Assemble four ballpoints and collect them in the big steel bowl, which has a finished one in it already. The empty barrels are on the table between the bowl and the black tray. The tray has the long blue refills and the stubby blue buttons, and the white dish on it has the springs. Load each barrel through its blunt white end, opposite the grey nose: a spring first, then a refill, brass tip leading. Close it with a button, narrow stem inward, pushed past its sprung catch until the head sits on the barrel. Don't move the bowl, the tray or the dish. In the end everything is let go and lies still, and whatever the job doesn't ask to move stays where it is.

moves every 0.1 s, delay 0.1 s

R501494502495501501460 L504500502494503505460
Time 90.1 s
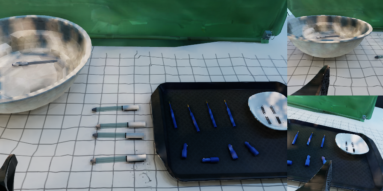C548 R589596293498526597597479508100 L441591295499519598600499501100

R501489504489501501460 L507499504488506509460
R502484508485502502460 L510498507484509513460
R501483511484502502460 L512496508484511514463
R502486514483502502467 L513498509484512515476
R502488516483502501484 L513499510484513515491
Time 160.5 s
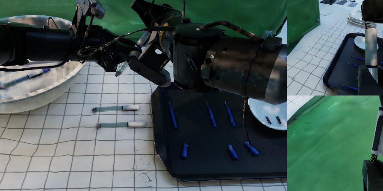C548 R514562357487529595419442507005 L504577350589529535539491408013

R504488500
R504489500
R504489500
R503490500
R503493500
R502496500
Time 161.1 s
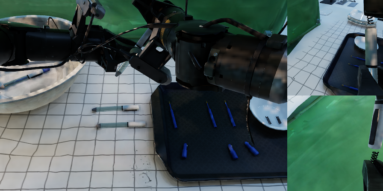C548 R515560356487528595420441507005 L504577350589529535539491408013

R502498501
hold
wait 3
R500504500
R499507499
R499509499
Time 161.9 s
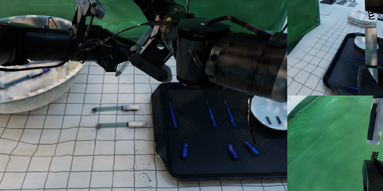C548 R515559357487527595420440506005 L504577350589529535539491408013

R500509499
R500508499
R499507499
R499507499
R499507499
R499506499
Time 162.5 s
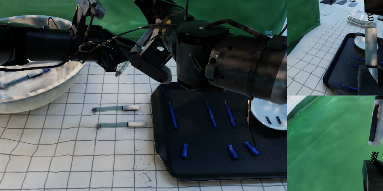C548 R515560356488527595420440507005 L504577350589529535539491408013

R499505500
R499503500
R499502500
R499502500
R499502500
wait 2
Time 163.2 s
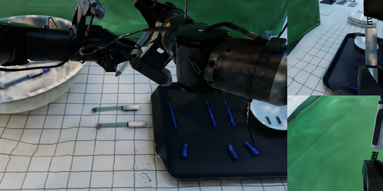C548 R515561356488528595420441507005 L504577350589529535539491408013

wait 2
R500501499
R499502498
R498502498
R498502499
R499502499
R499503499
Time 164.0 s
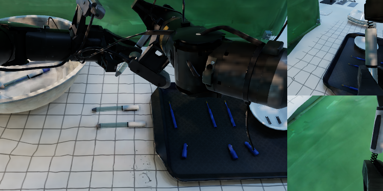C548 R514562356487528595420440506005 L504577350589529535539491408013

R499502499
R499501499
R499501499
R499501499
R498503499
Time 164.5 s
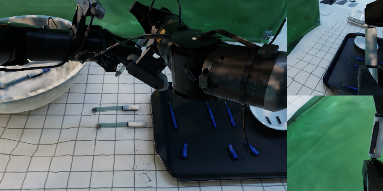C548 R513563355487528595420441506005 L504577350589529535539491408013

R498504499
R499504499
R500502500
hold
hold
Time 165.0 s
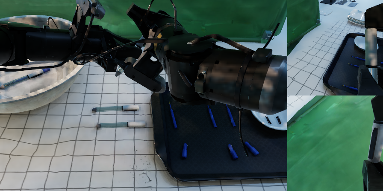C548 R512564355487528595420440506005 L504577350589529535539491408013

hold
R501501500500501499516
R501501500500501499516
R500500500500501500511
hold
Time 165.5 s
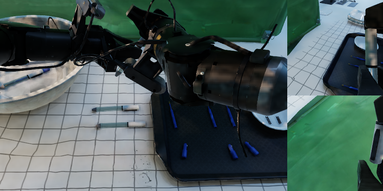C548 R512565355488528595419441507020 L504577350589529535539491408013

R501498500
R501498500
R500498500
R515495502498500500500
R529493504496500500500
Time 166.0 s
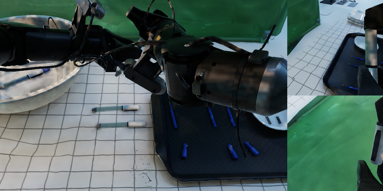C548 R513565355488528595420441507020 L504577350589529535539491408013

R536492505495499500500
R541502503492500499500
R539514498489499499500
R537522495487498499500
R524517496491498500500
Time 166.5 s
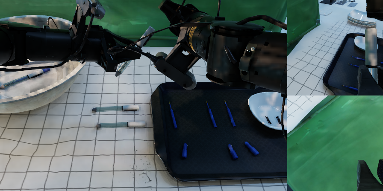C548 R529566356491539591419444516020 L504577350589529535538491408013

R523518496490498500500
R525522495487499501500
R527524495486498500500
R521531493483499500500
R514536491480498500500
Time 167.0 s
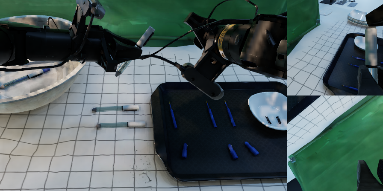C548 R540575354492556583418450526020 L504577350589529535538491408013

R503540490478498500500
R496544490476499499500
R495530494482516516500
R498515497488534532500
R501503501492548543500
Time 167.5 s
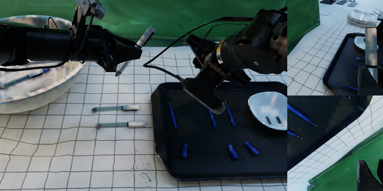C548 R540589350492575565429450549020 L504577350589529535538491408013

R502499503494554548500
R502499503494555549500
R502500502494556549500
R502500502494555549500
R502500502494555549500
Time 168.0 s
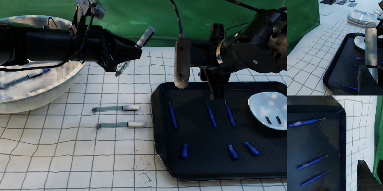C548 R540589350494576564521438576020 L504577350589529535538491408013

R502500502494555548537
R502501502494555549537
R502501502494555549522
R501501502494555549500
R495514498489539531500
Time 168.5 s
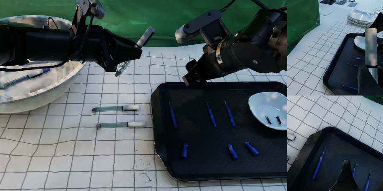C548 R540590349493577563594484529056 L504577350589529535538491408013

R488528495483521515500
R489525495486506504500
R487529494485501500500
R484531493483500499500
R487524495486499499500
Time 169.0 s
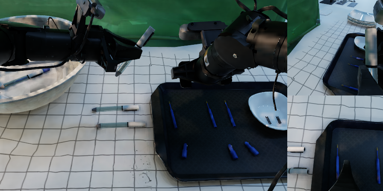C548 R536600347496588547599499510056 L504577350589529535538491408013

R486527492485499499500
R486527493485499500500
R486524494486499500500
R489523494489499500500
R491519496492499500500
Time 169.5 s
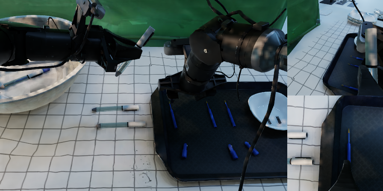C548 R531611344498596527599499510056 L504577350589529535538491408013

R493517497494499500500
R494514498495499500500
R494511498496499501500
R495509499497499501500
R495508499497499501500
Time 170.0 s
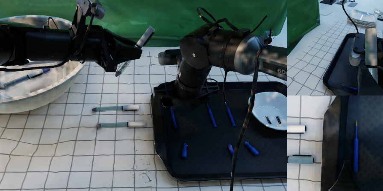C548 R529617343499598520599499511056 L504577350589529535538491408013

R495508500
R496508499497500501500
R496506500
R497503500
R498501500
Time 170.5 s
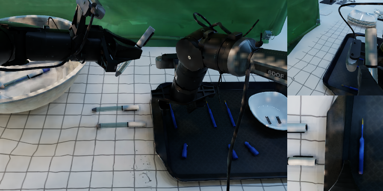C548 R528620343498598517599500510056 L504577350589529535538491408013

hold
hold
hold
R499508501499499499469
R500515502497499498469
R500520502497500498482
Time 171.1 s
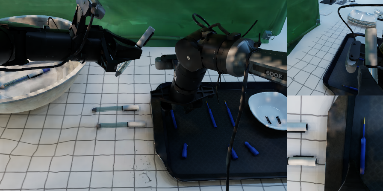C548 R528622343499599516599499511028 L504577350589529535538491408013

R501522501
R501518501
R501516501
R500514501
R500513501
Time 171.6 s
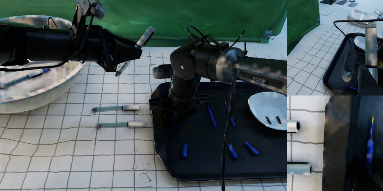C548 R528629342501599513599498512025 L504577350589529535538491408013

R501511501
R501510502
R502510501
R502509500
R502509499499500499475
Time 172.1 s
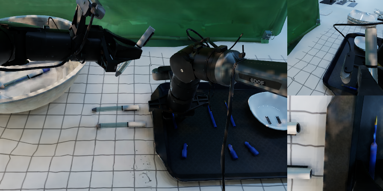C548 R527629343500599515599499512025 L504577350589529535538491408013

R502509499499500499475
R503509499499500499490
R504509499
R503509498
R502508498
R503484499
R505461499501500499496
R513443504508497499496
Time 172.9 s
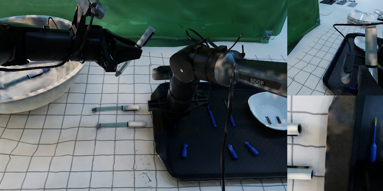C548 R528628343500599513599498512006 L504577350589529535538491408013

R518427510516494499496
R515442512515471494496
R510466508510451488496
R505484505506437482496
R503490503504432480496
